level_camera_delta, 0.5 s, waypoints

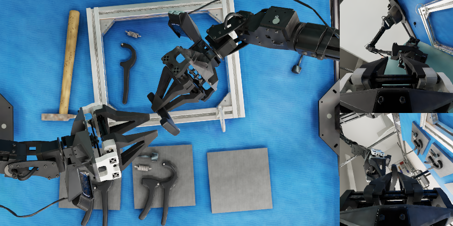R -13 622 32, -74 17 -65, 41 88 -23, 15. L -38 562 -11, 94 24 23, -33 76 56, 41. Camera 836, 1 100 3, 100 -1 0

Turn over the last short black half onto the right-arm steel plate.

R500500500500500500485 L524503507500500501499
